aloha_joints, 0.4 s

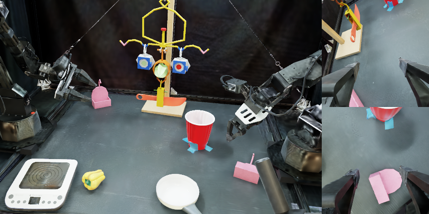R joints 28 -33 56 -29 56 82, -29 -243 127, 24 38 -89, 79 -61 -5, 62. L joints 89 -18 73 96 -69 -11, 156 264 133, 10 -93 -36, -91 6 -41, 62. Camera -808 -98 618, 88 9 -47, 12 -99 4
[1.557, -0.310, 1.282, 1.682, -1.209, -0.187, 0.98, 0.489, -0.579, 0.973, -0.505, 0.978, 1.425, 0.99]

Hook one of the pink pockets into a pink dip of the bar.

[1.701, -0.175, 1.319, 1.578, -1.127, -0.206, 1.00, 0.624, -0.608, 1.045, -0.328, 0.987, 1.216, 0.99]
